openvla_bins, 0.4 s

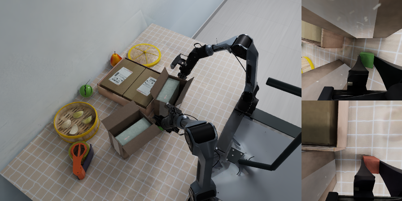R 180 -134 1523, -24 49 83, 47 -69 55, 34. L 57 127 1317, -25 20 95, 84 53 11, 39. Camera 1140, 0 -62 -79

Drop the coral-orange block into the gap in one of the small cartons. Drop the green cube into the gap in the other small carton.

132 121 114 128 128 128 26 132 124 112 130 129 128 68
